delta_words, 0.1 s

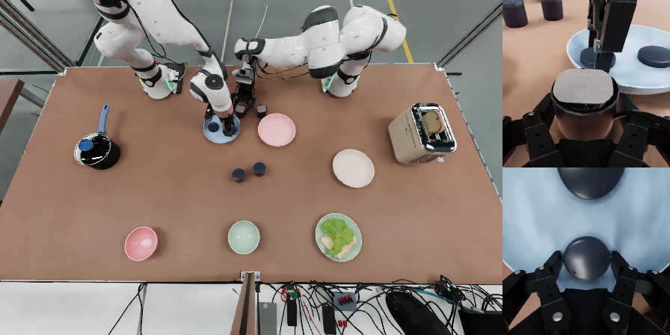R -123 928 547, 7 100 0, 15 -1 99, 67. L -76 918 650, -24 37 -90, -97 0 26, 67. Camera 940, -1 94 33, 100 1 0

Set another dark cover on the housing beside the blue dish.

R down 1 away 1 close 6 L left 1 down 1 tipaway 0 close 5
